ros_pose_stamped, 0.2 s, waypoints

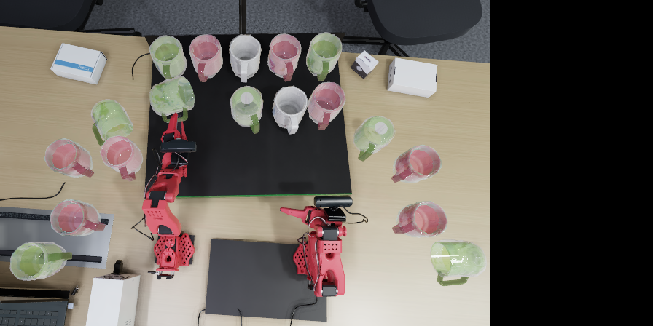R 112 -179 51, 42 3 -91, -11 -99 -8, 116. L 331 207 114, 100 5 -5, -3 -38 -93, 12. Camera 2 0 919, 25 1 -97, 6 -100 0
right_pose: {position: {x: 0.1122, y: -0.1787, z: 0.0514}, orientation: {x: -0.974, y: 0.063, z: -0.214, w: 0.027}}
right_gripper: {position: 0.1156}
left_pose: {position: {x: 0.3310, y: 0.2067, z: 0.1136}, orientation: {x: -0.611, y: 0.389, z: -0.561, w: 0.400}}
left_gripper: {position: 0.0117}

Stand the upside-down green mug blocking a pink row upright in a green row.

left_pose: {position: {x: 0.3320, y: 0.2135, z: 0.1145}, orientation: {x: -0.637, y: 0.340, z: -0.588, w: 0.365}}
left_gripper: {position: 0.0000}
